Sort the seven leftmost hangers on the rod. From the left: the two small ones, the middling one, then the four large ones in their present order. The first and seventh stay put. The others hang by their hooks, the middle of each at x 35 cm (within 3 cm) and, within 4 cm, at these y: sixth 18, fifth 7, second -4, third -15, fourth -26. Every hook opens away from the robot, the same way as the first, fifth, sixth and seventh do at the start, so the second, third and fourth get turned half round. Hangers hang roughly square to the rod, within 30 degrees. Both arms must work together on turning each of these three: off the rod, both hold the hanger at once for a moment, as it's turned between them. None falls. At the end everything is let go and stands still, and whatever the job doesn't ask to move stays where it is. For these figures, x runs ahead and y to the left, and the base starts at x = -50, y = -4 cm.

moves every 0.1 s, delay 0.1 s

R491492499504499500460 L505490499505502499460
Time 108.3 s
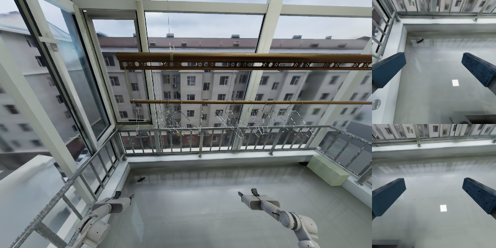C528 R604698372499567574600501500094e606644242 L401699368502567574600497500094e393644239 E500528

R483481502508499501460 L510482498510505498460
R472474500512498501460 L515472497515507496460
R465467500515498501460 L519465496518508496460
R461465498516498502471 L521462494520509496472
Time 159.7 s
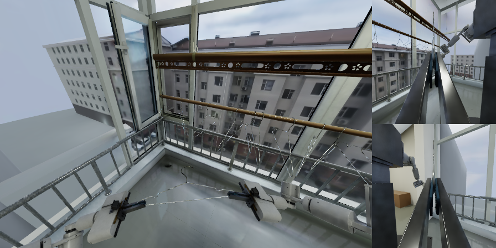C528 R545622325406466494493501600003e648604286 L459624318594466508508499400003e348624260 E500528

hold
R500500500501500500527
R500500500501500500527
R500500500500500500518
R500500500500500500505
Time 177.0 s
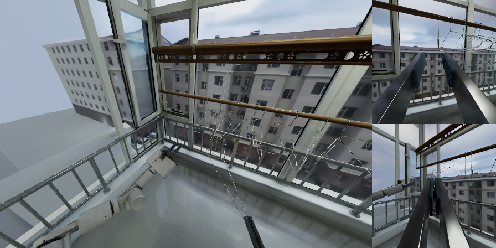C528 R558617303483459589598500519003e637635221 L498611395565466568572501431028e398631290 E500528

L531485522e533482521
L522487518e527487513
L511494509
L503497502
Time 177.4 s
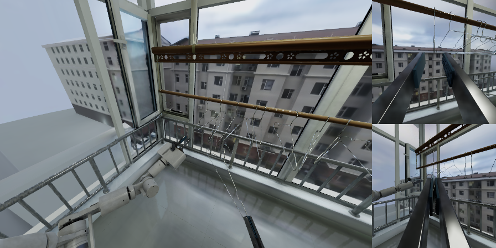C528 R558617303483459589598500519003e637635221 L510606404567466566571501429028e410624299 E500528

hold
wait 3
L506496506
L512492513502499501500
L516490516502498501500
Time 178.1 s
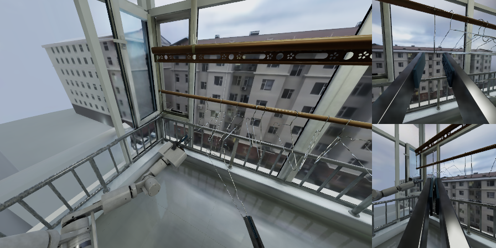C528 R558617303482459589598500519003e637635221 L511605406566466567571501430028e413621301 E500528

L517490517501498501500
L517489516
L517489516
L516489514
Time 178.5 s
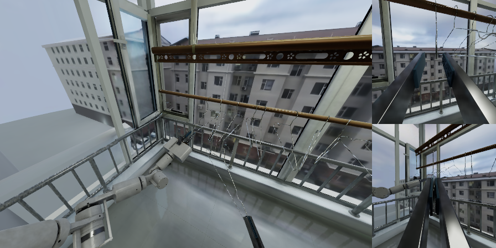C528 R558617303483459589598500519003e637635221 L518602414565466568573502431028e424612307 E500528

L515488513
L508492507
L502498502e512490500
Le508495499
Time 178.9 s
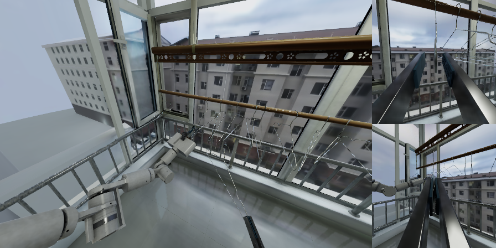C528 R558617303483459589598500519003e637635221 L523597418565465567572503431028e434601311 E500528

Le507496499
Le506497499
Le506497499
Le506497499
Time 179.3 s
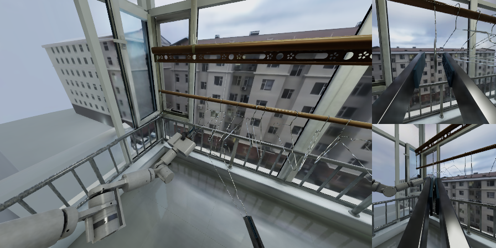C528 R558617303483459589598500519003e637635221 L523598418566465567572503431028e435601311 E500528

L500500500501500500472e505495500
L500499500501500500472e505495501
L501498499500500500483
hold
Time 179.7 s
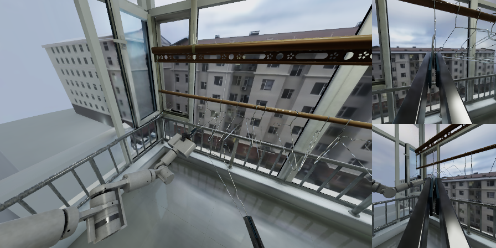C528 R558617303483459589598500519003e637635221 L524598418566465567572503431003e436600311 E500528

Le504495501
Le505495501
Le504497499
Le504498499
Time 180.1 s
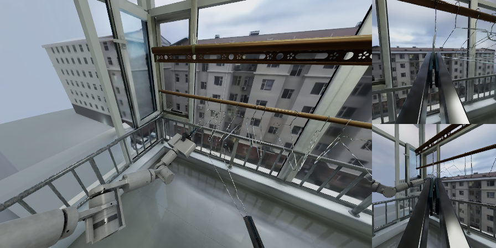C528 R558617303483459589598500519003e637635221 L523599418565465567572503431002e435601311 E500528

Le504497499
Le505497499
Le505498499
Le505497499
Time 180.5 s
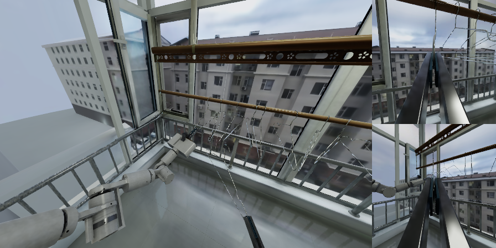C528 R558617303483459589598500519003e637635221 L523599418565465567572503431002e435601311 E500528

Le505497499
Le505498499
Le505498499
Le505497499
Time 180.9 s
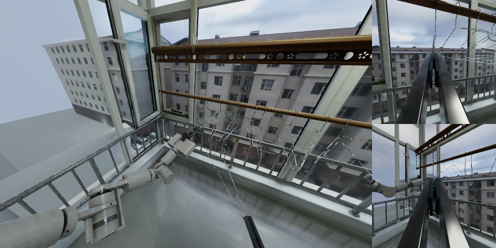C528 R558617303483459589598500519003e637635221 L523599418565465567572503431002e435601311 E500528

Le505497499
Le505498499
Le505498499
Le505498499
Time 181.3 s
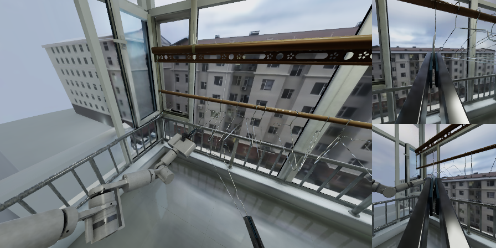C528 R558617303483459589598500519003e637635221 L523599418565465567572503431002e435601311 E500528

Le505498499
Le505497499
L502498499499500499499e501501499
L504497497498500498499e499506496
L502496498498500497499
L500497499498500497499
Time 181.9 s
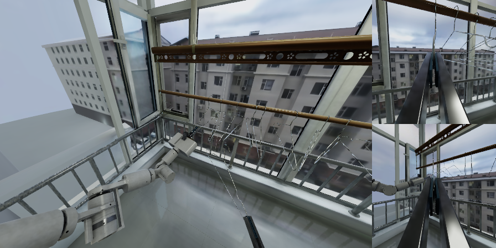C528 R558617303483459589598500519003e637635221 L525597417565465567572501431002e433602311 E500528

L488497506498498499499
L476499512499495500499
L468501516500494499499e485511497
L468500516500494500499
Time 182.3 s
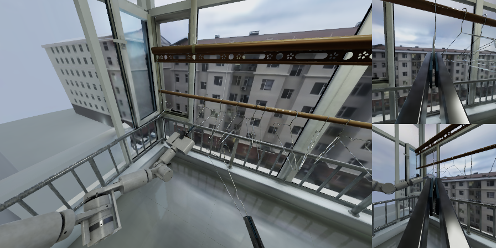C528 R558617303483459589598500519003e637635221 L518596420561465571575498434002e429606310 E500528

L468499515500494500499
L467501516499495500499
L468499516500494500499
L471499515500494500499
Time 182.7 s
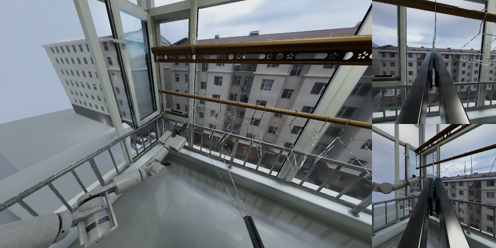C528 R558617303483459589598500519003e637635221 L504596427555465576581498441002e424609310 E500528

L482502509500497500499
L491505504
L496502502
hold
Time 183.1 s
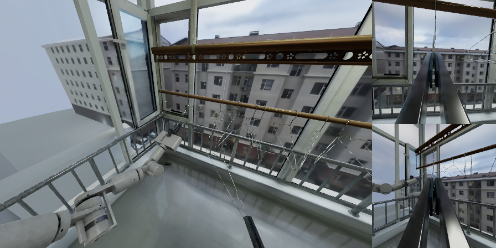C528 R558617303483459589598500519003e637635221 L497598431551465579583497445002e422609310 E500528

hold
hold
hold
L500499500500499500527
L500499500500499500527
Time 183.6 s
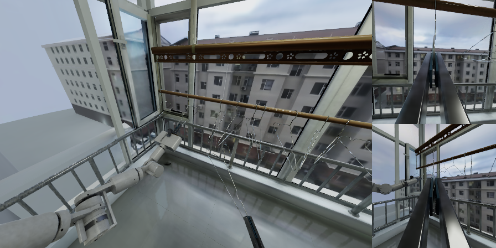C528 R558617303483459589598500519003e637635221 L497598431551465579583498445006e422609310 E500528

L500500500500500499518
L500500500500500500505
hold
hold
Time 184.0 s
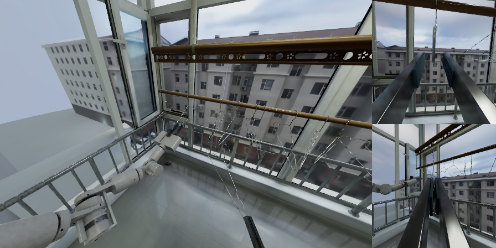C528 R558617303483459589598500519003e637635221 L496598431551465579584498445028e422609310 E500528

hold
hold
hold
L493505489
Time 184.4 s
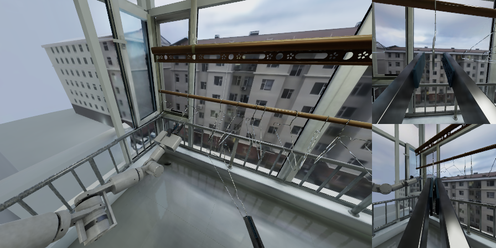C528 R558617303483459589598500519003e637635221 L497597431551465579583498445028e422609310 E500528

L486510478
L480514469499501499500
L477516464499502499500
L475518458500508500500
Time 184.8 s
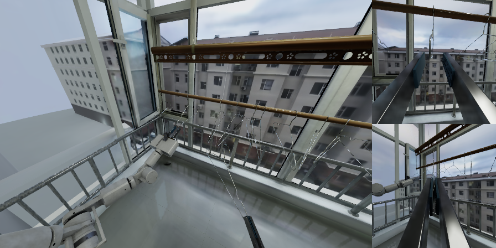C528 R558617303483459589598500519003e637635222 L491600420552464578583498444028e410621301 E500528

L475518451500514501500
R499499502500495500499e513497516 L473519448500517503500
R498498504500489500499e525492525 L473515446500519502500
R497495508500483500499 L472515444501520502500
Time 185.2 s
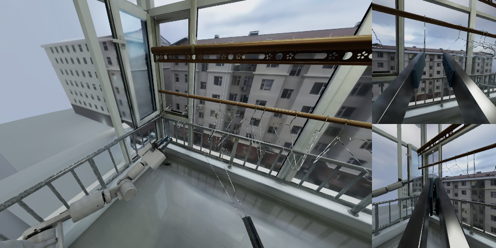C528 R556617302479459589597501523003e639635223 L481606402564464568572497430028e387626294 E500528

R496494509500479499499 L473514444501520501500e452483489
R496495510501477499499 L472513445501520501500e463488486
R497494510501477499499 L474515443502520502500
R497494509501477499499 L474515444501519501500
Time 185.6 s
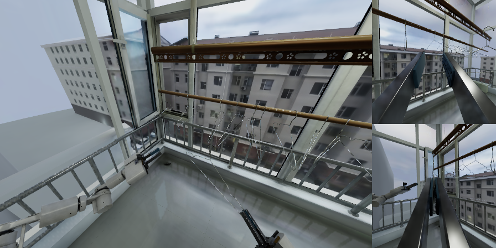C528 R555615307452459577584502554003e657624241 L468612375584464541544499410028e364617290 E500528

R497494510501476499499 L474513445501519501500
R496494511501476498499 L473513444501520501500e487497489
R497494510501477499499 L473512445500520500500e493504487
R497493510502477499499 L475512447501519500500
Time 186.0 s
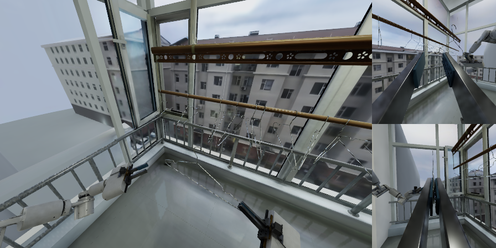C528 R553612311427458554559503581003e668609258 L457617351592464514515500401028e355612287 E500528

R497493510502477499499 L477512450501518501500
R497493509502478499499 L482509460500514501500
R497493509502480499499 L486506472500510500500e502509491
R497494507502484500499 L493503486500505500500e504514488
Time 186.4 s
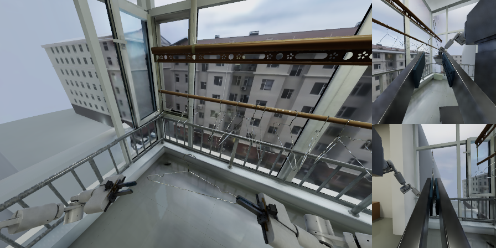C528 R552611314414459530532502595003e670599270 L449622333593465494493501400028e354612286 E500528

R498495504502488500499 L500502495
R499498502501494500499
hold
hold
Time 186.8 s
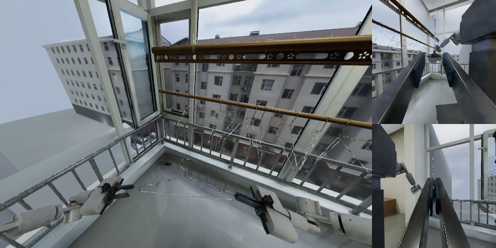C528 R551610316410459512514500599003e667597278 L446623329593465489489501401028e354615283 E500528

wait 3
L512497496
L524494492499499501500
L527493492
L527492495e507514490
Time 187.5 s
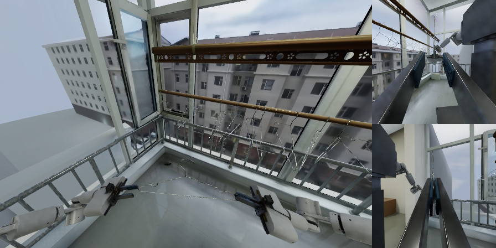C528 R551610316410459512513500599003e667597278 L453621328593466490490501401028e354616282 E500528

L527491496e511516491
L526491496
L514495498
L503499499
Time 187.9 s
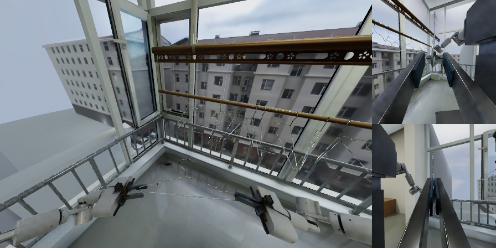C528 R551610316410459512513500599003e667597278 L464617326593466490490500401028e356620279 E500528

hold
hold
hold
hold
L500499500500500500472
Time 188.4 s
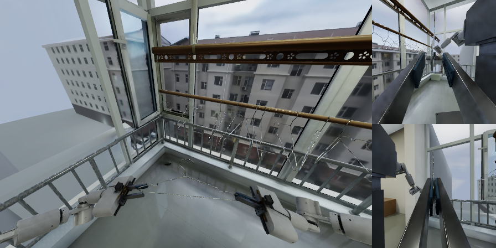C528 R551610316410459512513500599003e667597278 L464617326593466490490500401028e357620279 E500528

L500499500500500500472
L500500500500500500482
hold
hold
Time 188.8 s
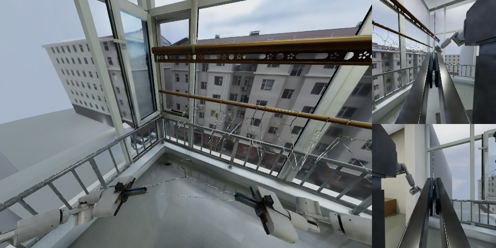C528 R551610316410459512513500599003e667597279 L464617326593466490490500401002e356620279 E500528

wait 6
R501499505500497500499 L500499496500497500499
R501499510500494500499 L500499491500494500499
R500499515500490500499 L499501484500490500499
R500500520500487500499 L499502481500487500499
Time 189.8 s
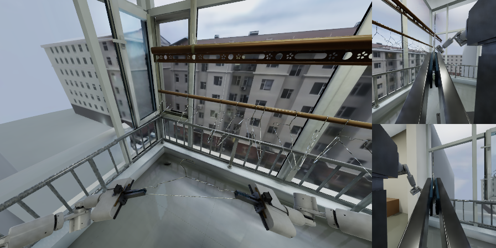C528 R552610319409459507507501600003e665597282 L464617323594466497496500400002e354621273 E500528

R499499517500490500499 L500502484499490500499
R497498512500492500499 L500501487499493500499
R499499506500496500499 L500501494500496501499
hold
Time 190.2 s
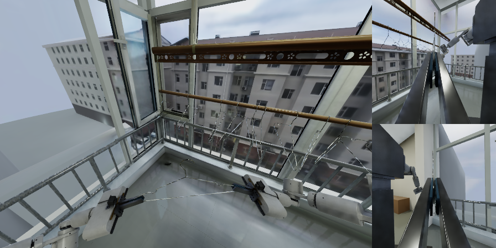C528 R552610325409459494493501600003e658597290 L464618317593466509510499400002e349623259 E500528

Le502503496
Le503503497
hold
hold
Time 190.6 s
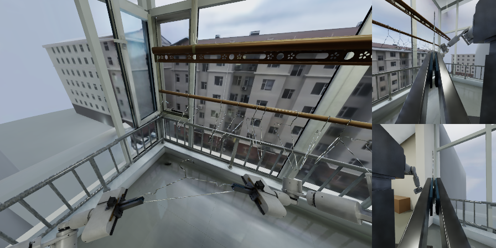C528 R552610325409459494493501600003e657597291 L464618317594467510510500401002e349623258 E500528

hold
R500500500500500500527
R500500500500500500527
R500500500500500500518
R500500500500500500505
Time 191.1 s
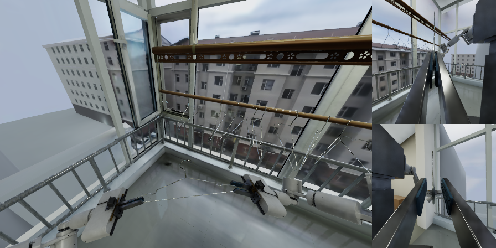C528 R552610325409459494493501600026e657597291 L464618317594467510510500401002e349623258 E500528

hold
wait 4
R512505500
R524511501
R531515503500504500500
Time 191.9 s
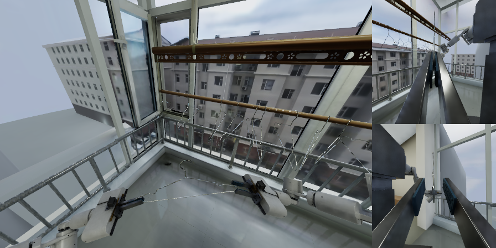C528 R554611325409459493493501600028e658598290 L464618317594467510510500401002e349623258 E500528

R534517504500508500500
R523514505500516500500
R509509505500523500500
R506509505499524500500 L499503512500496499499
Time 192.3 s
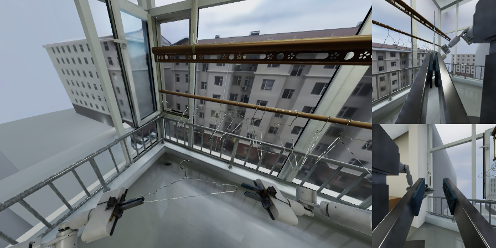C528 R565617327410458510511500599028e663599282 L464618317594467510510500401002e350624258 E500528

R506509505499524500500 L497507524500493499499
R506509504499524500500 L495511537500489500499
R505508504499523501500 L494513547500486500499
R505508504499523501500e500520470 L495514553500484500499
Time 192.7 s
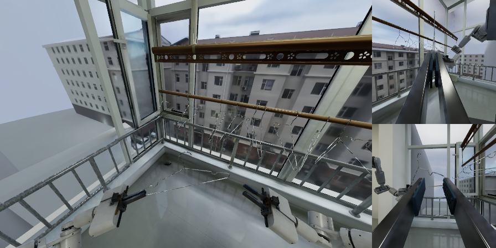C528 R567620329419458541546499589028e668603269 L463622328592466521522500403002e354627257 E500528

R505509504499524501500e496524469 L495512556501483499499
R505509504499522500500 L500507556500483499499
R504508503498521501500 L505501558500483499499
R503506502499516501500 L511492556500485500499
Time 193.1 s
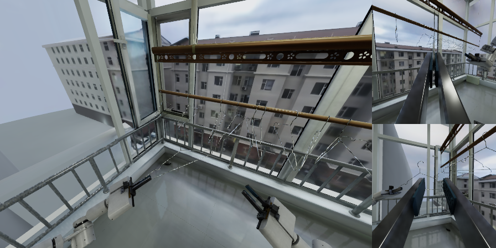C528 R570623331436458564571498570028e667610259 L462628350585467541544500410002e363634258 E500528

R502504501499511501500 L517485552500487500499
R501502501500506501500 L523476546500488499499
L528468541500490499499
L530465534500492500499
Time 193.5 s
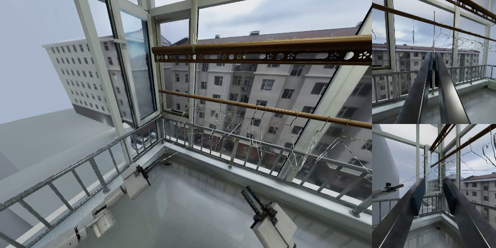C528 R570624332449458575583499556028e663617254 L470621374573467560563499422002e381639265 E500528

L532462529500494500499
L534459527501495500499
L534461526500495500499
L532461524500495499499
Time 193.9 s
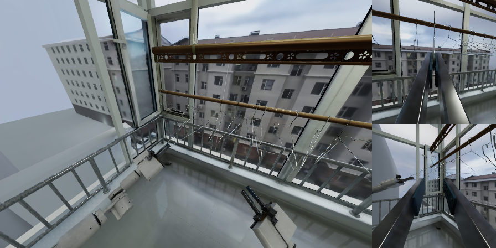C528 R570625332449458575583499556028e663618254 L483605388567466566570499429002e397640274 E500528

L529463522501496499499
L523472516500497500499
L516480512500497500499
L508489506
